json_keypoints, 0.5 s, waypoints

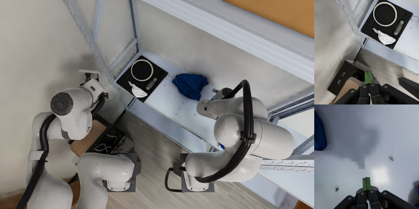R 363 -364 46, 0 0 -100, -29 -96 0, 2. L 345 303 398, 46 1 -89, 1 -100 -1, 0. Camera 26 20 1161, 33 -1 -94, 0 -100 1
{"right": {"points": [363.4, -363.4, 166.0, 366.6, -353.2, 45.9, 360.3, -374.4, 46.0]}, "left": {"points": [289.5, 301.6, 504.6, 345.2, 292.5, 398.2, 345.0, 312.8, 398.3]}}

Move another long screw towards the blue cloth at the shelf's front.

{"right": {"points": [355.9, -429.7, 139.3, 358.1, -419.9, 19.3, 352.5, -439.1, 19.3]}, "left": {"points": [289.4, 301.8, 504.5, 345.4, 292.4, 398.3, 345.3, 312.5, 398.3]}}
